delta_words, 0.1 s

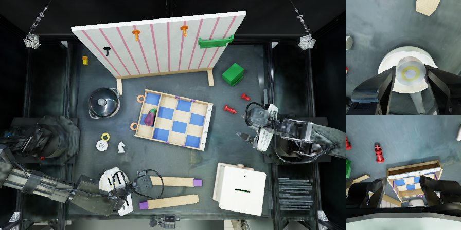R 262 720 40, -55 82 15, -37 -8 -93, 59. L -178 781 -176, -4 100 2, 36 3 -93, 34. Camera 855, 1 99 11, 100 -1 0

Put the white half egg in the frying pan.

R right 1 down 3 tipright 1 L left 9 down 2 near 3 cw 2 close 34
